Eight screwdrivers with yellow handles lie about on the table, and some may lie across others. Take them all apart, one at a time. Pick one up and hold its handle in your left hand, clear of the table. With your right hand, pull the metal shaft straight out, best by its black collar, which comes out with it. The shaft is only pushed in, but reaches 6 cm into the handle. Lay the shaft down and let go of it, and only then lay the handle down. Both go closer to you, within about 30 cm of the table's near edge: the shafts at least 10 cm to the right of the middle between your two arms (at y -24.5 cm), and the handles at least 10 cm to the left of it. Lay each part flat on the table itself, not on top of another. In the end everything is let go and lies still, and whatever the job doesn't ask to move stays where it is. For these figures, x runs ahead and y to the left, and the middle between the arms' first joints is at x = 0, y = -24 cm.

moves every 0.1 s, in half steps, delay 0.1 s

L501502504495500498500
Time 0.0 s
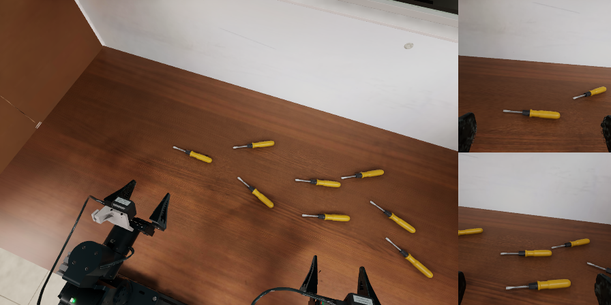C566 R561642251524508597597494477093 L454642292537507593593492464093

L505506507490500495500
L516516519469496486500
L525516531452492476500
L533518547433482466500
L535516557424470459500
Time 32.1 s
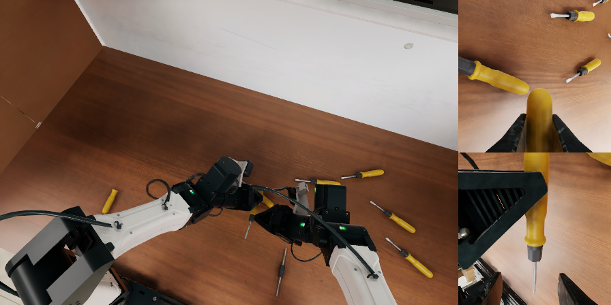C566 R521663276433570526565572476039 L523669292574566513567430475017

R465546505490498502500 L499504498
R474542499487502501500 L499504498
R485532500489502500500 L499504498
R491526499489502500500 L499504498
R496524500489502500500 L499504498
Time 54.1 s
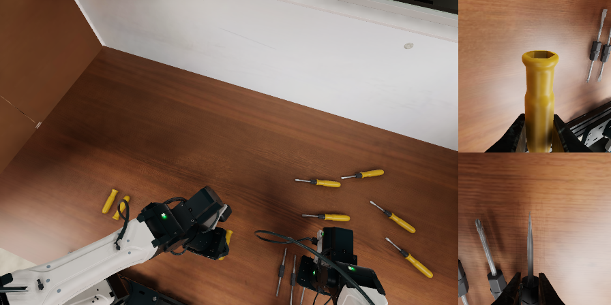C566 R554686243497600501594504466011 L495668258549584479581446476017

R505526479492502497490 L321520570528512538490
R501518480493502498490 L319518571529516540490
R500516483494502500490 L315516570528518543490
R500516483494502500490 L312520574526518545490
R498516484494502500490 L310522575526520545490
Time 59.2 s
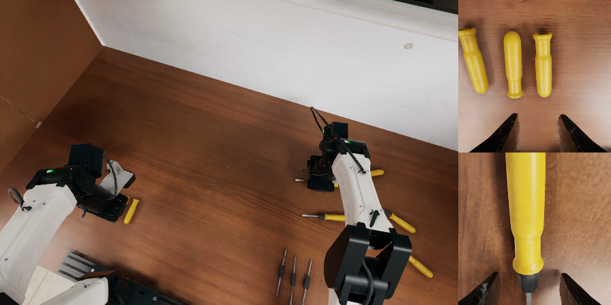C566 R568689309500600503487503401042 L425670283500600501593500464029

hold
hold
hold
hold
hold
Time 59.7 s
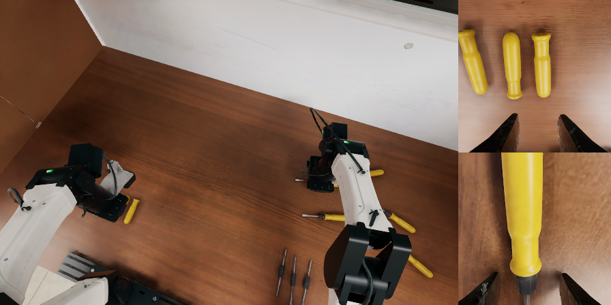C566 R568689309499600502487502401042 L425670283500600501593500463029

R503498501500500500460
R503498501500500500460
R503498501500500500483
R503498501500500500488
R503498501500500500488
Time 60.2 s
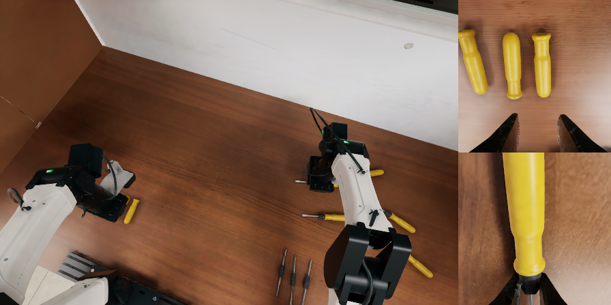C566 R568689309499600502487502401013 L425670283500600501593500463029

R503498501502500499488
R503490501 L508498499
R502480499 L515498500497498497500
R499446496500498500490 L548494503495498487527
R497410497503496501490 L581492505491498478527
R471390498514478509490 L618492505486496469513
R444384494524462516490 L640492505483494462500
R397402467531436531490 L650490505479492459500
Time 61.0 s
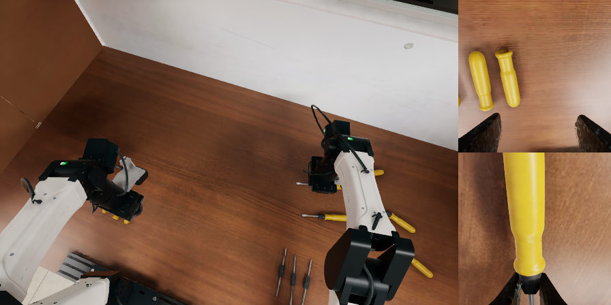C566 R566683305497600498491498400013 L438667285511599497591489460055

R361424452537418539490 L653490502478488455500
R338448437541404544490 L656488499475488454500
R330462429544398547490 L657486496474488455500
R331462425551398547490 L659484500475490454500
R331458425559400546490 L656484499474490455500
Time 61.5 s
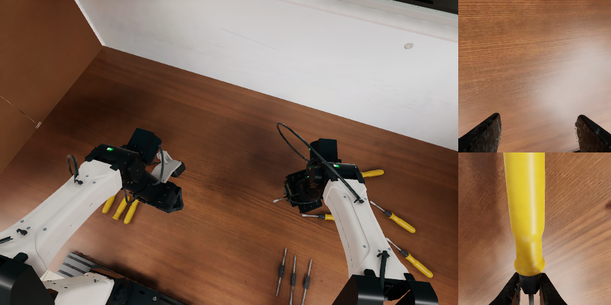C566 R541677293473596511537521409013 L467665287537592488584461462055

R331454426564404544490 L653482496472492455500
R334454423568408542490 L652482494471492458500
R359458431561424536490 L627484491471494464500
R385460436550438530490 L604488487472494472500
R426462458534458521490 L564494488476494482500
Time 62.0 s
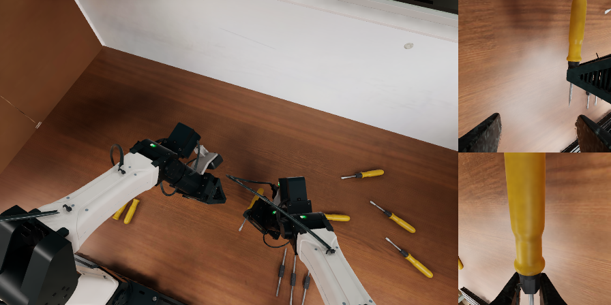C566 R512675280444580523567559455013 L496662289560577480570437468055

R456464474521474515490 L540498487481496490500
R476466488516484513490 L521502488485498495500
R482466492513488510490 L516504492490498497500
R483466494513490510490 L514506492493500498500
R485466495512490508490 L512508493
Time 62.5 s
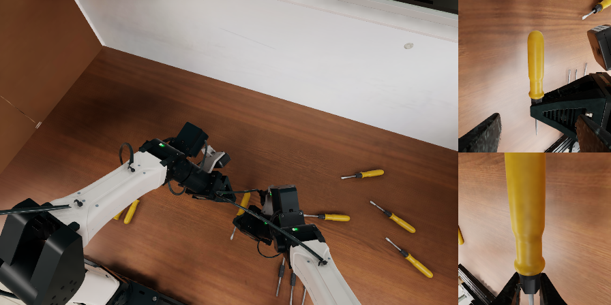C566 R506675277438575522568565467013 L501660289565572477567431474055

R485466495512492508490 L512508491
R488472496509492507490 L509506494
R490486495504496505490 L505504496
R494496496
hold
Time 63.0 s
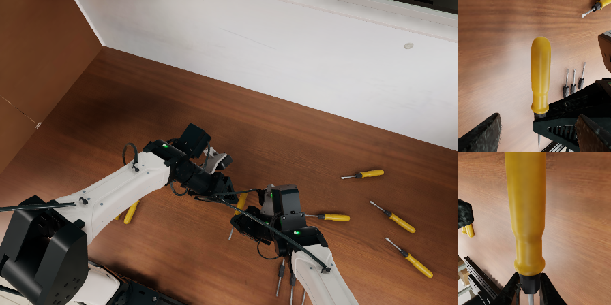C566 R504671276435572523567569473013 L502661288566571475567430475055

hold
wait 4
L502502506
L507504512
L523514521
L538520526498500501500
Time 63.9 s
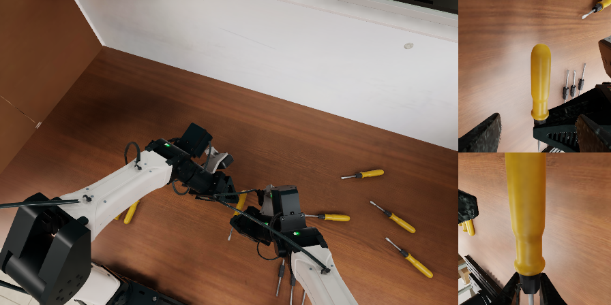C566 R504670276434572523567570473013 L503662289566571475567430476055

L543532511
L542540497
L528532489
L514530486496496506500
L498524490494496507500
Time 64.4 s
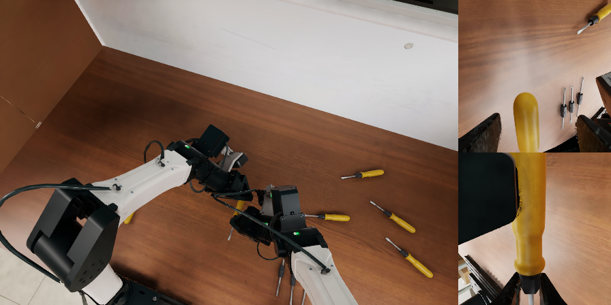C566 R504670276434572523567570473013 L513667291567570475565428473055

L489524489495496509500
L486522491495496509500
L486520491497498508500
L486520491497498508500
L486520491497498508500
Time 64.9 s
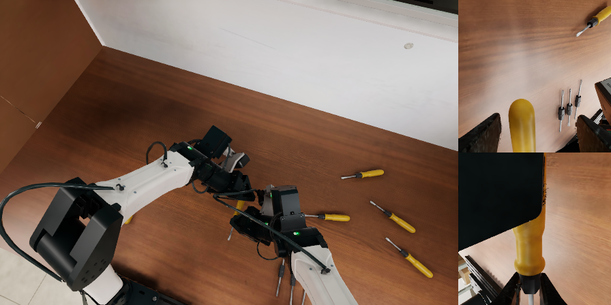C566 R504670276434572523567570473013 L514668291567570475565428475055

L489516494498498507500
L492510497
L496506500
hold
hold
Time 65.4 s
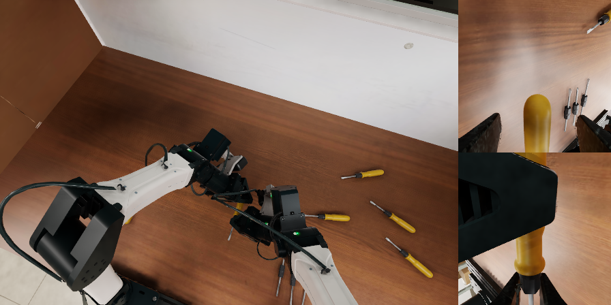C566 R504670276434572523567570473013 L512670290565572475568430476055

hold
L499500498499500498460
L499500498499500498460
L502498499499500498465
L501496502500500500483
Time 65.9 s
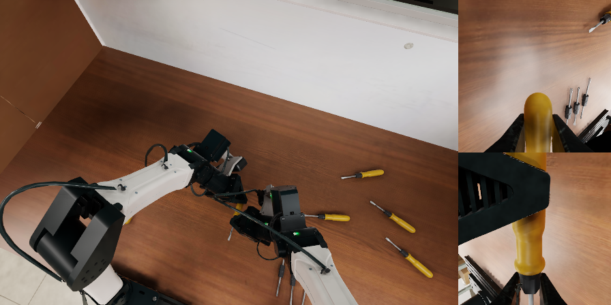C566 R504670276435572523567569473013 L512670290565572474568430477017

L501496502500500500484
L503496501499500498484
L503496501499500498484
R499500496 L501496502
R496500491 L503496501
R488500464 L503496501
R478500440
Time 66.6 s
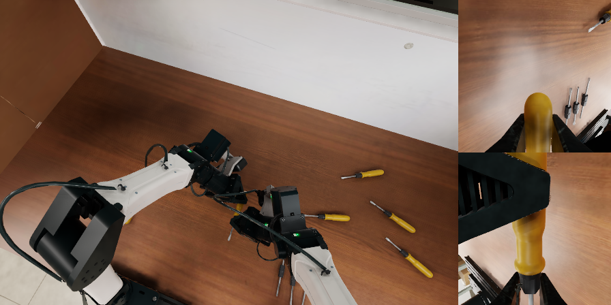C566 R504670275435572525567570473013 L512670289565571474567430476017

R465500411 L500498504
R451500392495492504490 L497500514
R449504398491490506490 L495502519505496502490
R471500436493498505490 L498500507
R495502465494502500490
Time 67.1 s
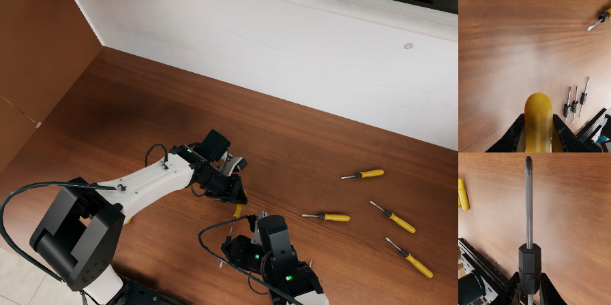C566 R498669259435572524568570476013 L512670289565571473568430477017

R515506479491504495490 L504498500
R561508474488504479490 L504498500
R602510464487502466490
R642500468493500454490
R663490472498492445490
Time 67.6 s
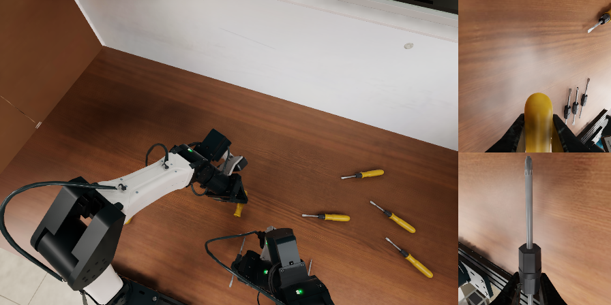C566 R508672247444581514573557463013 L512670290565571474568430477017

R675492476500488440490 L501498497
R684498477500482435490 L499500496
R686526470495482433490 L477500496502502506490
R686546464489480433490 L457500495504502511490
R653570462486482443490 L418500498512502521490
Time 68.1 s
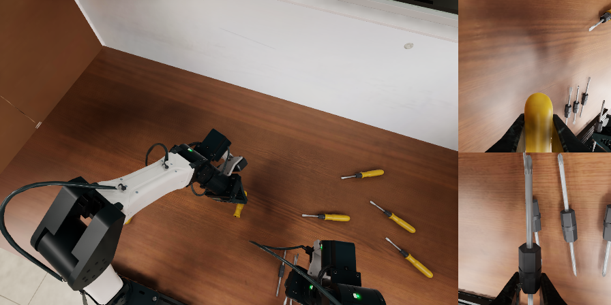C566 R542674238476597508588525459013 L511671289563572473569431477017

R619592453480482454490 L387494501520500529490
R570584455478486472490 L362492498527502535490
R537564464482490486490 L353496498528504538490
R517536478487492494490 L348504495527506541490
R510522481488496498490 L344508492526508544490
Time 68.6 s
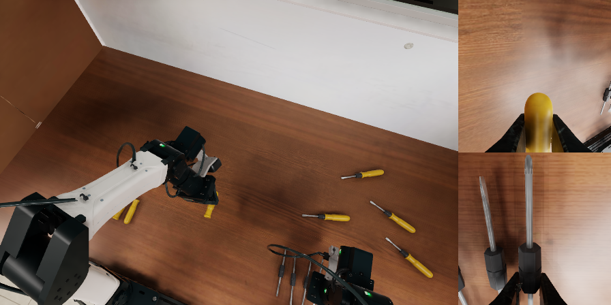C566 R560687234499600503593502464013 L489669289547586480582448474017

R508514486491498499490 L342508491524508544490
R506512487491498499490 L342506491525510546490
R505512485491498499490 L341516489523510547490
R505512485491500499490 L340526486522510550490
R504506488494500500514 L349550482518508547490
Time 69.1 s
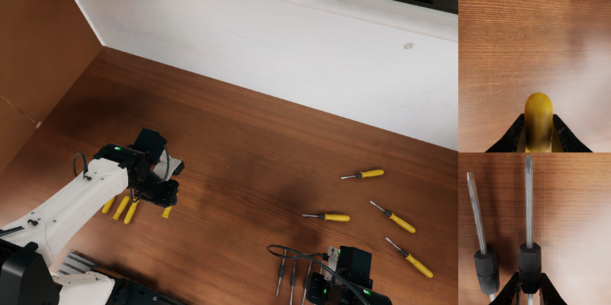C566 R561689233500600501594501465013 L459670289523597492592476469017

R502500493496500500513 L362568481515508544490
R501466497498500501510 L401580483509510533490
R500436500 L433582481503510525490
R511412534507512497500 L462566480500508515490
R523404570517522493500 L475552473494504511490
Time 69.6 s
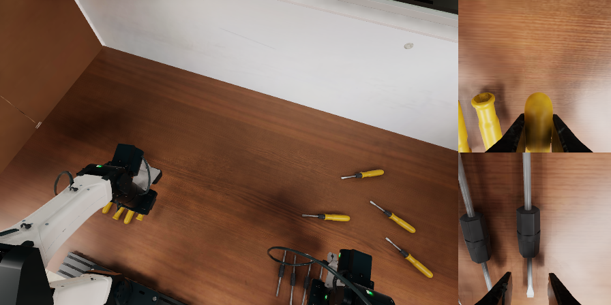C566 R560685228497600493594500465025 L440683290504600502594497465017

R533432601512552493500 L482528477495502509490
R536460619509578494500 L486518480496500506490
R540480635506600498500 L488512481
R540484641506612498500 L488512481
R540482650507618495521 L488512481
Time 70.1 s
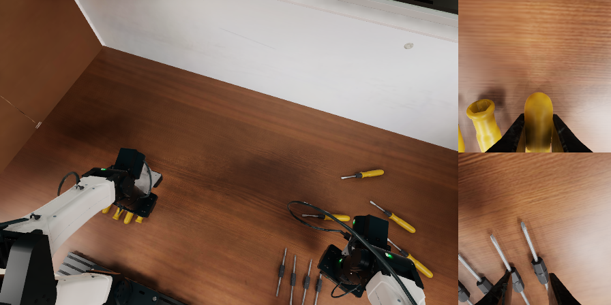C566 R567677248498600496575498434025 L439686289502600501593498464017

R538484651505622496521 L488512481
R531484640506618498509 L490508487
R530486630506612498500 L495502493
R519486598506588498500
R511488571506564498500
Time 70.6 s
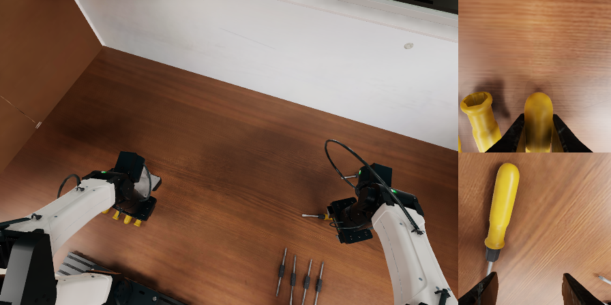C566 R576676275499600497516497401046 L437688286500600499593499464017

R499488541504540499500
R496488527504522499500
R493488520504512499500
R495488519504506499500
R493488520
